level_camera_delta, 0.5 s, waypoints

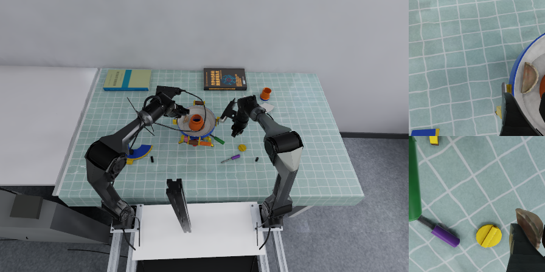R 175 874 566, 0 99 10, 51 -8 86, 22. L -116 769 591, 7 88 48, 99 0 -14, 27. Camera 968, 1 85 52, 100 -2 0

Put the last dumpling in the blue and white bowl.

R464368497526540518478 L413481480502491500499
